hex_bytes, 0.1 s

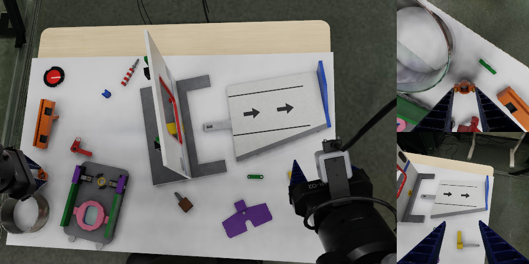R 119 655 85, -17 67 73, 97 0 23, 57. L -503 828 82, -2 100 0, -49 -2 87, 38. Camera 856, -13 97 21, 99 13 0

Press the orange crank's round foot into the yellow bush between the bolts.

800800800800800800716800800800800800800FFF
